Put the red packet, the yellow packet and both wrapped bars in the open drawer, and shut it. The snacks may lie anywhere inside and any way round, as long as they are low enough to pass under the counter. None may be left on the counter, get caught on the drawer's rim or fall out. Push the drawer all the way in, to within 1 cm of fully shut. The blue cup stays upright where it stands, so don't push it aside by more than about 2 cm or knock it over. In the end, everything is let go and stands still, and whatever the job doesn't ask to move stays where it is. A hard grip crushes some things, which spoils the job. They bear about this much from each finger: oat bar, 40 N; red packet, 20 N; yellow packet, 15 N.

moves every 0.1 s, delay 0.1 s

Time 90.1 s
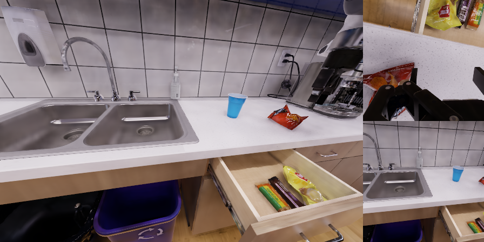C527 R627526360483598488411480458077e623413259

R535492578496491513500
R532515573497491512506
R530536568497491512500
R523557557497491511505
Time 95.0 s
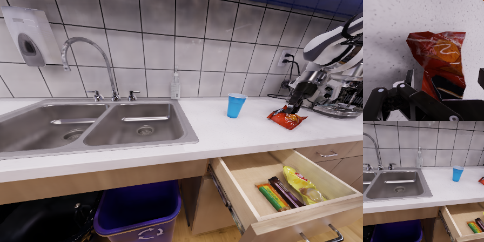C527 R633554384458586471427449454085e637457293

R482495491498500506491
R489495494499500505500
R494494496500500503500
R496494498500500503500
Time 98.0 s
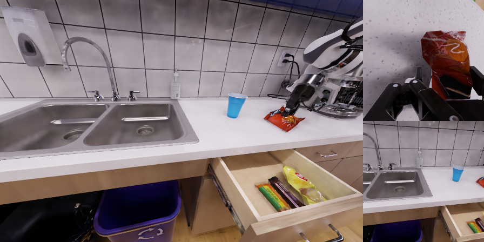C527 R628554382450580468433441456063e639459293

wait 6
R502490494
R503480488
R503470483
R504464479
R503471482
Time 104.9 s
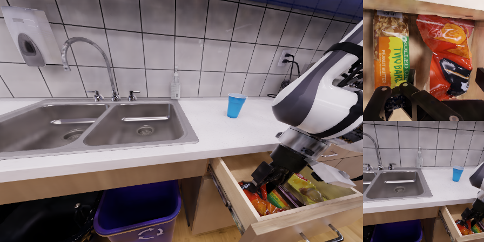C527 R567590313462591485412459476081e613429280

R501497500
R501497500
R501497500
R501497500
R501498500
R501498499
R501499498
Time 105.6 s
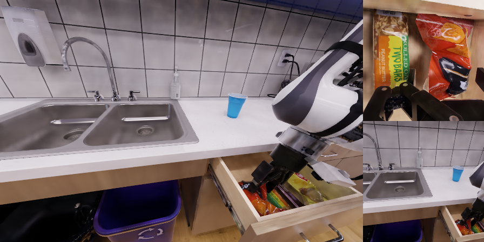C527 R567590313462591485412459475081e613429280

R501500498
R501500498
R501500498
R501500498
R501500498
hold
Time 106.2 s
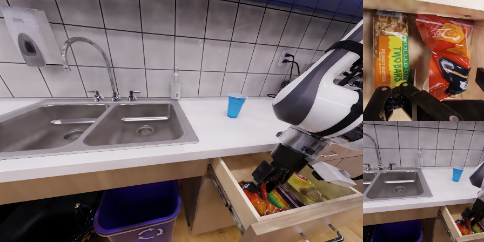C527 R567590313462591485412459475081e613429280

hold
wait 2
R510485502
R520470504
R528454504
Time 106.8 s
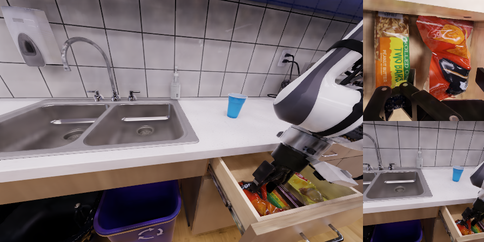C527 R568589313462591485412459476081e613427278

R533443504
R535434498498500491482
R535429492495500484482
R535435475494501477466
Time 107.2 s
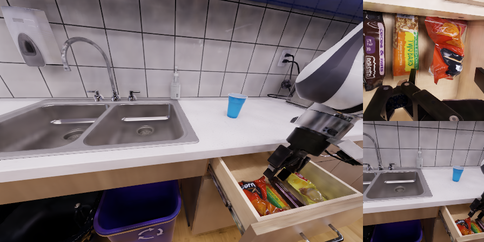C527 R577574315464592484411461476074e613417266

R534442460494501474476
R534462442494502473468
R536480432494502473477
R535496427493502476468
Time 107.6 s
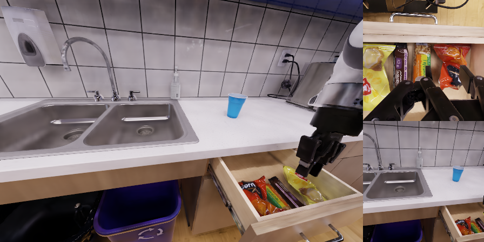C527 R587559304486596477404481479037e610406246

R532506426492501480477
R524524438493501486474
R517539451495500492484
R508555471500499496493
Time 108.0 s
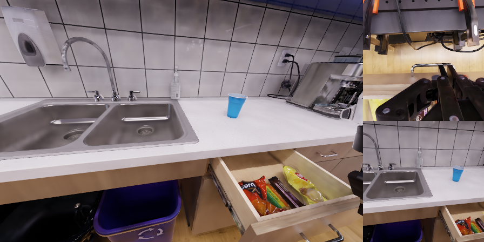C527 R596561282504595468402498481004e609404237

R502568486504499499500
R497574495506499501500
R494576498506500502500
R492572501506500503500
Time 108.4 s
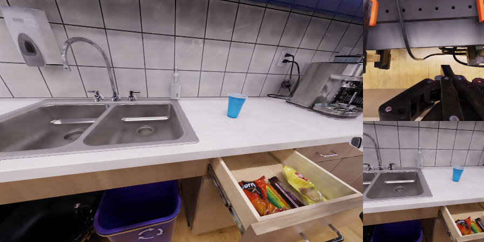C527 R600576276507596471402502480000e609408250

R492567502507500503500
R492549505505500502500
R493534507503499501500
R493521509
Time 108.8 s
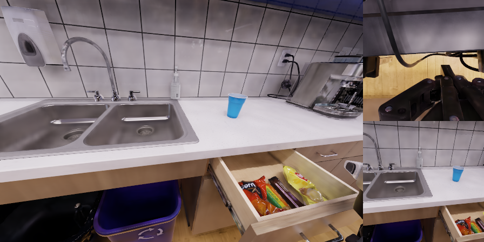C527 R599590273505597476402501481000e605418268

R493513511
R494509511503499501500
R494509509
R495508506
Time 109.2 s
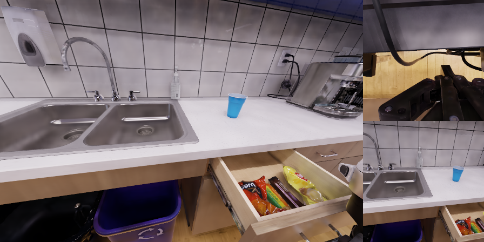C527 R599593275505597477402501481000e604421272

R496507503
R498505501
R499503500
hold
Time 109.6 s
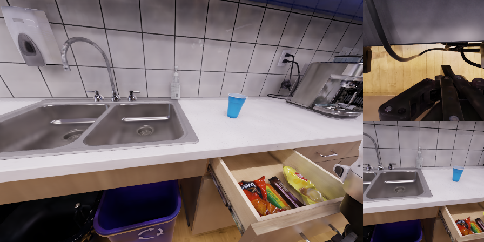C527 R597595276505597478402500480000e603423274

hold
R500498500
R500498500
R500498500
R500498500
R500498500
R500498500
R500498500
R500498500
R500498500
R500498500
R500498500
R500498500
R501498500
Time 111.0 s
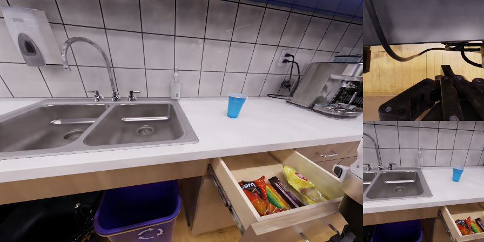C527 R597595276505598478402500480000e602424274

R501498499
R501499498
R501499498
R501499498
hold
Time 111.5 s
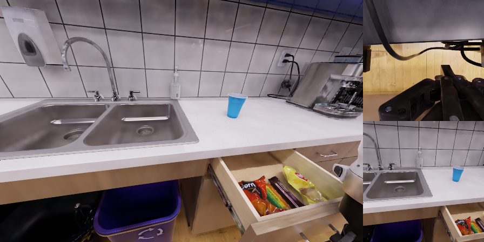C527 R597595276505598479402500480000e602424274

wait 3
R499501510503500501500
R497502520507500502500
R494502532511500503500
R491504540514500503500
R489505546514499503500
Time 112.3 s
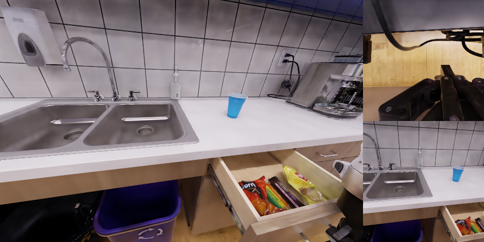C527 R597594280503599484402500481000e602423274

R487506556515500503500
R488507550512500503500
R488509555512500503500
R488510558513500503500
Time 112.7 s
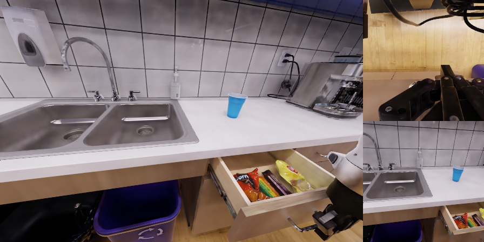C527 R595593290501600494402500480000e600424274

R490511551512500502500
R489511554512500502500
R488511557513500502500
R489511550511501502500
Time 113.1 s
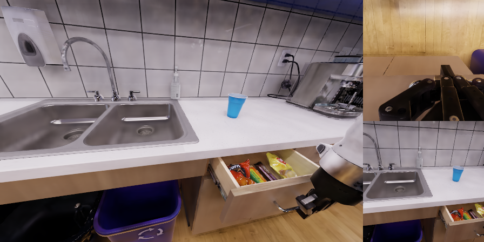C527 R593593301499600503402500480000e599426276

R489511555512501502500
R488512558513501502500
R489511551512500502500
R489511555513500502500
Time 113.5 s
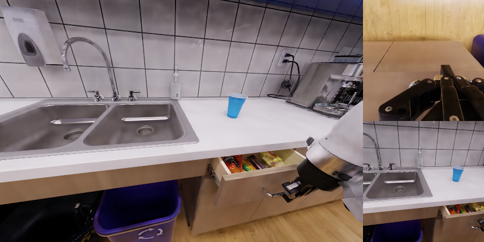C527 R590593312497599512402499481000e597429278

R488511557513500502500
R491511547511500501500
R491511547510500501500
R491511544509500501500
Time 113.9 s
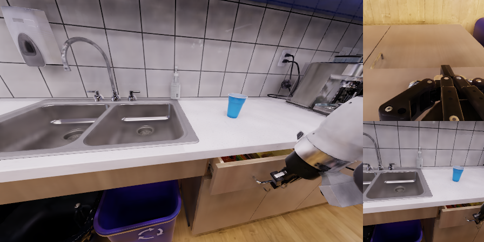C527 R588594323495598521402499481000e596432280

R492511538508500501500
R493510536508500501500
R493510534507500501500
R494510531506500500500
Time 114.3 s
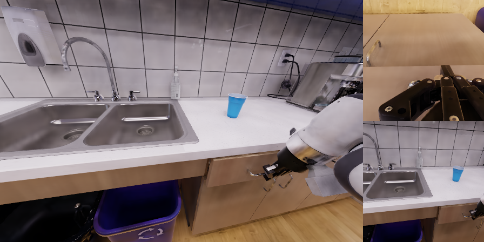C527 R587594330494597525402499481000e595434282

R495510528506500500500
R495510526505500500500
R495510524505500500500
R495509524505500500500
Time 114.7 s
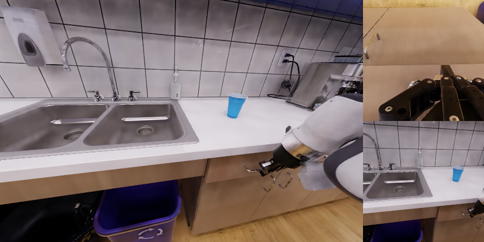C527 R586594335494596527402499481000e594435283

R495509524505500500500
R496509523505500500500
R496509520504500500500
R497509518504500500500
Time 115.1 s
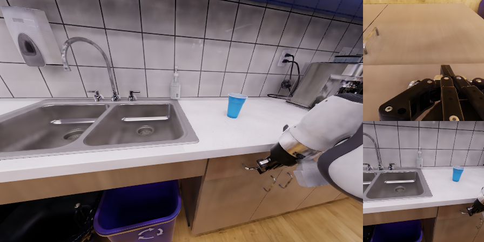C527 R585594337494596529402499481000e594436283

R497509515504500500500
R497509514503500500500
R498509513503500500500
R498509513503500500500
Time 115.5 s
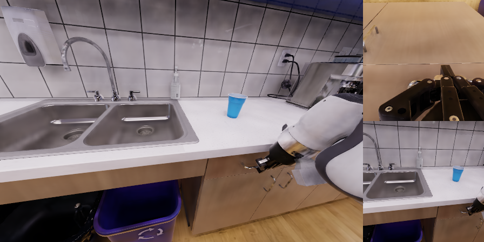C527 R585594338494595529402500481000e594437284

R498509512503500500500
R498507512503500500500
R497506511503499500500
R498503510503499500500
